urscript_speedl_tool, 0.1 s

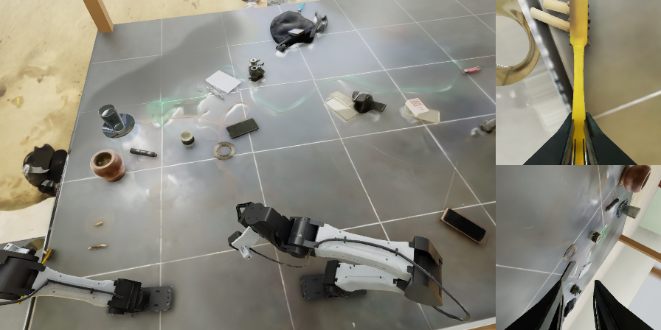R -33 744 318, -54 57 62, -63 -76 15, 30. L -735 918 157, 13 97 19, 98 -10 -15, 10. Camera 1047, -2 84 54, 100 2 0

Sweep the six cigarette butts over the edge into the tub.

speedl(in_tool([0.000, 0.000, 0.000, 0.00, 0.00, 0.00]), a=5) # right
rq_move(177) # right
speedl(in_tool([0.002, -0.079, -0.009, 0.00, 0.00, 0.00]), a=5) # left
rq_move(255) # left
